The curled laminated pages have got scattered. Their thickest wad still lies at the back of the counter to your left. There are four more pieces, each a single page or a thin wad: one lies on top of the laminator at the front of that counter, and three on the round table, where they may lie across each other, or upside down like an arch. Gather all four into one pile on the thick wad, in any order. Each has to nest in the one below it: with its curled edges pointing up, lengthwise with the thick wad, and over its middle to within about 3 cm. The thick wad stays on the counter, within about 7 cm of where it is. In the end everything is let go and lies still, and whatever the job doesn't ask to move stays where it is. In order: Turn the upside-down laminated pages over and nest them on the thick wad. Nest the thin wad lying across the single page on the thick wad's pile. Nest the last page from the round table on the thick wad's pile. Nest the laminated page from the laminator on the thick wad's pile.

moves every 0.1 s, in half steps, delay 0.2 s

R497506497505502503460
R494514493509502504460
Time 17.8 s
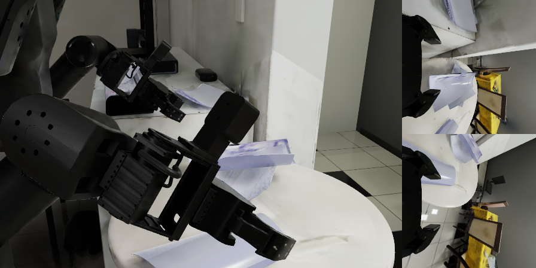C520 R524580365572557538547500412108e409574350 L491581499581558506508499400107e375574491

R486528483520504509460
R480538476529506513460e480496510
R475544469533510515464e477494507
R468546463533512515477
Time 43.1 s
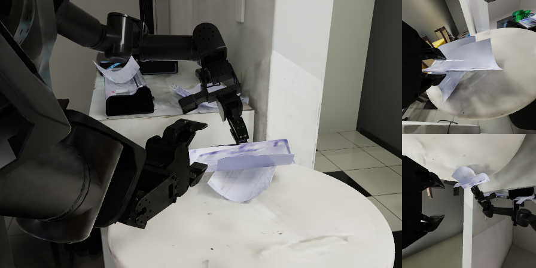C520 R500564408551500586500400500069e453507298 L528598491533570437504566575037e439536536

L503508499500498500476
L501506498
L498500499
L500492500
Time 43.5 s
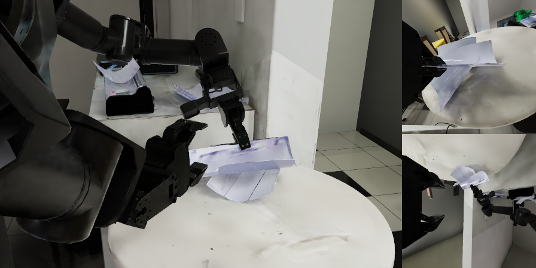C520 R500564408551500586500400500069e453507298 L528600489533570437504566575004e440538535

L497466503
L494442504
L496412509
L494394508
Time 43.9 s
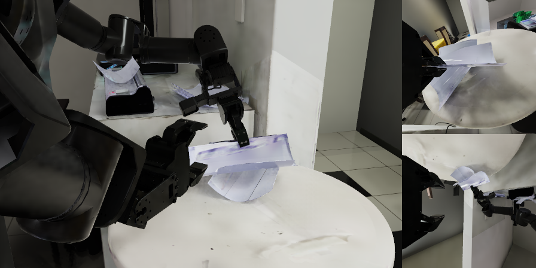C520 R500564408551500586500400500069e453507298 L527596488533570437503566575004e440537536

L495394511
L494404508e496454522
L497434507e499460517
L498460508
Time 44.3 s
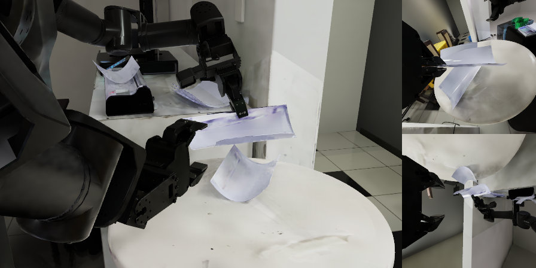C520 R500564408551500586500400500069e453507298 L526576489533570436503567574004e438531539

L497484503
L499496502
hold
hold
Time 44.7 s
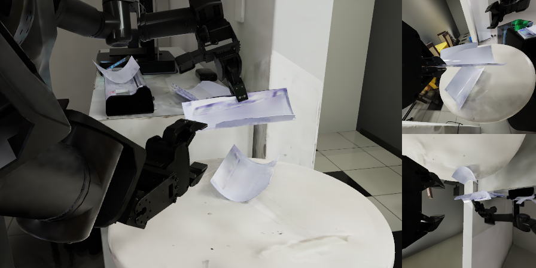C520 R500564408551500586500400500069e453507298 L526568490534570437504566575004e438526542

hold
L491498505
L485492509
L471480515500494500497
L459472521500488500497
L453474531498480499497
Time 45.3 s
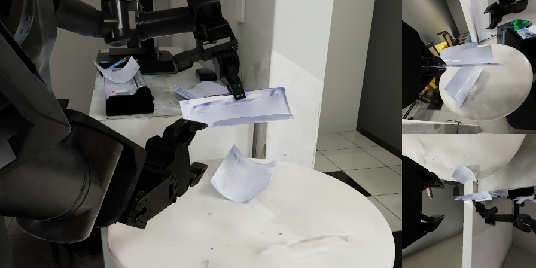C520 R500564408551500586500400500069e453507298 L523566491534570437503566575004e435525544

L450476532498472499497
L447482537498466499497
L446486537498464499497
L447490539498464499497
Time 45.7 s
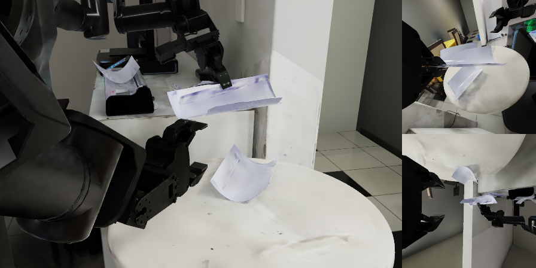C520 R500564408551500586500400500069e453507298 L515560498545569443490568573004e417520551

L448490540496464498497
L451494544498464499497
L451498544497464501497
L455500545497464501497
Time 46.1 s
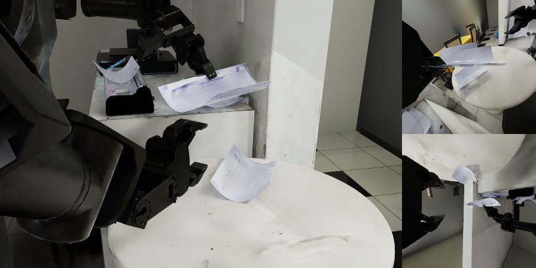C520 R500564408551500586500400500069e453507298 L505557508561566456471570565004e394506554

L457502551497462501497
L460502552496462500497
L462502553496462500497
L468502556496462500497
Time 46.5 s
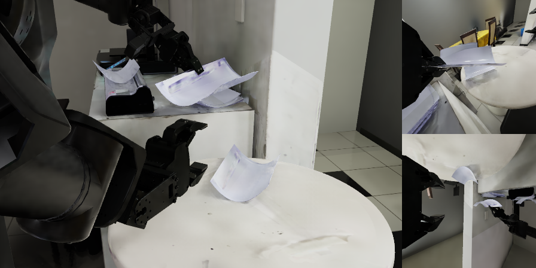C520 R500564408551500586500400500069e453507298 L497556519572564474455572553004e379490550

L470504556497462501497
L473504558498462499497e481468480
L476506557496462498497e485472484
L478512558496462500497
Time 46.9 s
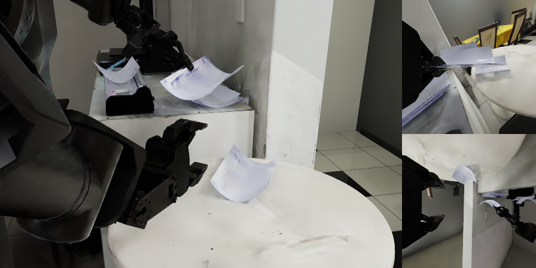C520 R500564408551500586500400500069e453507298 L491556532577564494442573536004e372482545

L482512558496464500497
L486510560496464498497
L487510562496462498497
L489514557496462498497
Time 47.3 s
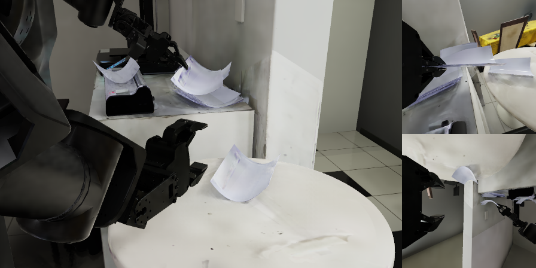C520 R500564408551500586500400500069e453507298 L487558545576563514435574516004e370480544

L493516558496462498497
L496522556496464498497
L498524556496464498497
L501530551496468498497
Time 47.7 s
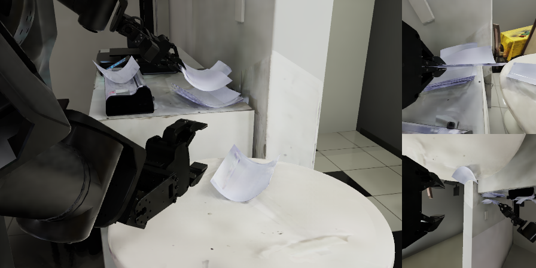C520 R500564408551500586500400500069e453507298 L485561558570563534434575495004e372485546

L505528542497474497497
L504524530498482499497
L502524519500490500497
L501526512500492500497
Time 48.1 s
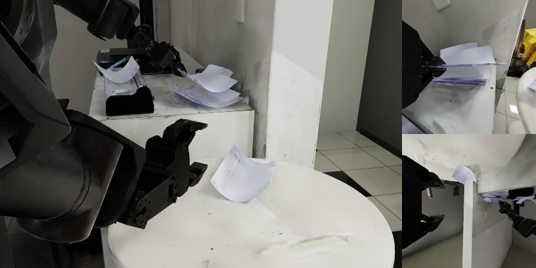C520 R500564408551500586500400500069e453507298 L485566568562563546438576480004e378493550

L498526508498494499497
L498520508498496499497
L498514508
L501512503
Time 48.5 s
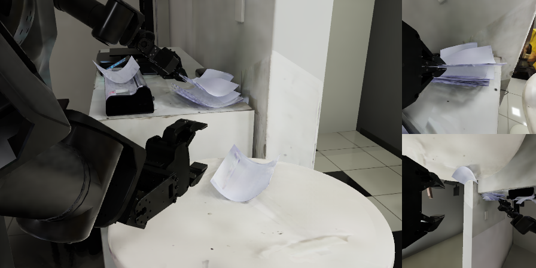C520 R500564408551500586500400500069e453507298 L485571571560563550440576476004e381497552

L502514501
L500514500
L499514502
L499510502
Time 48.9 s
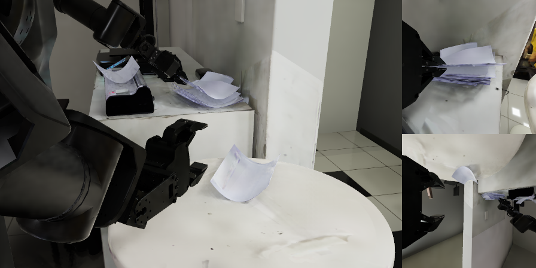C520 R500564408551500586500400500069e453507298 L485574571559563550440576475004e382498552

L498506499
hold
hold
hold
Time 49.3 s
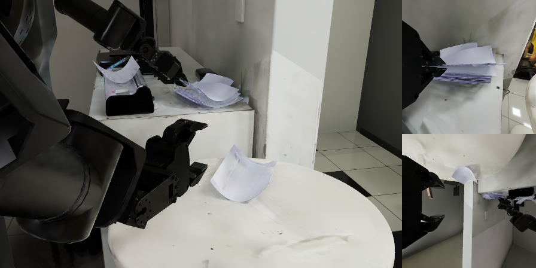C520 R500564408551500586500400500069e453507298 L485575571559563550440576475004e383499552

L500502500500498500514
L500500500500498500513
L499498497500500500510
L496494498
L490484493
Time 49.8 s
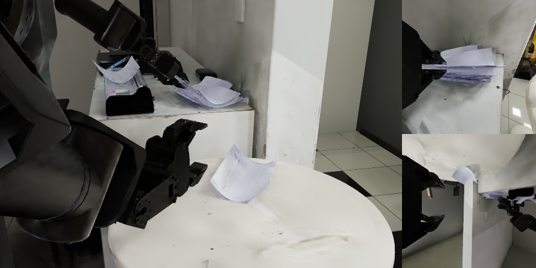C520 R500564408551500586500400500069e453507298 L485576571559563550440576475014e383499552

L484474486
L485466471
L487462461
L500468447500502500500
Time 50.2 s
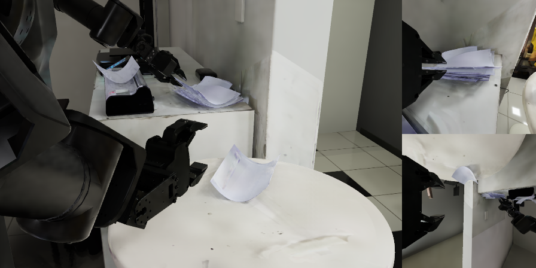C520 R500564408551500586500400500069e453507298 L482572569559563550440576475016e381497551

L510476441500504500500
L521488430499510502521
L523498431499514506521
L523508431498518508514
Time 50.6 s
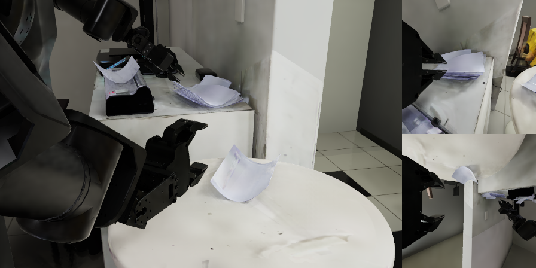C520 R500564408551500586500400500069e453507298 L482567558559564549439575476019e382498552

L522514433498520508500
L521520435498522510500
L520524432498522510500
L520524437498522510500
